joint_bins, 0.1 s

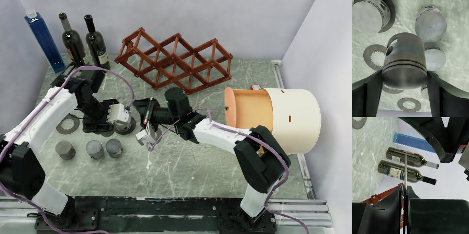R joints 42 101 61 20 -34 -107, 344 90 206, 21 94 -28, -4 29 95, 2. L joints -17 91 79 -70 14 76, 292 209 157, 8 -29 -95, -99 6 -10, 57. Camera -150 -23 944, 52 -3 -85, 0 -100 4

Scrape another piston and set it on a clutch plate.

128 128 128 128 128 128 0 126 132 136 124 128 126 48
